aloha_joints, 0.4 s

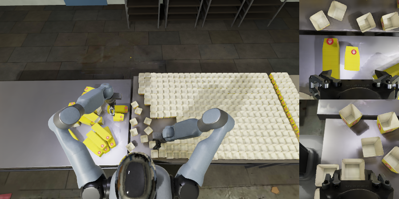R joints -123 -59 56 122 74 -15 -5, 300 -75 68, -1 35 -94, 100 2 0, 54. L joints 120 64 -62 -76 -55 22 57, 558 233 171, 0 1 -100, -100 -1 0, 103. Camera -5 -44 1328, 50 -1 -87, -2 -100 0
[2.089, 1.122, -1.074, -1.321, -0.966, 0.382, 0.996, 0.99, -2.143, -1.034, 0.970, 2.135, 1.288, -0.256, -0.095, 0.52]

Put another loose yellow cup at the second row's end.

[2.089, 1.122, -1.074, -1.321, -0.966, 0.382, 0.996, 1.00, -2.168, -1.031, 0.956, 2.124, 1.268, -0.242, -0.080, 0.50]
